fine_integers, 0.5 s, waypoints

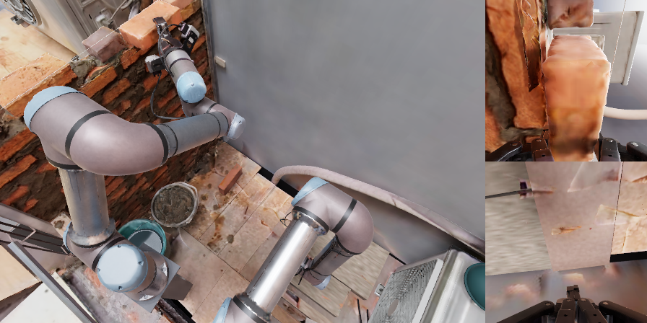R 557 -193 278, 54 -14 -83, 26 97 1, 0. L 648 554 1014, 57 82 0, -1 0 100, 48. Camera 77 -87 1588, 41 24 -88, 50 -87 0
55750,-19250,27846,3352,25315,-949,38,64849,55416,101374,5765,18774,18732,4795

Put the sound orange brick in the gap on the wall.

55733,-19252,27829,3360,25329,-943,0,65073,58204,100843,5759,18780,18731,7485
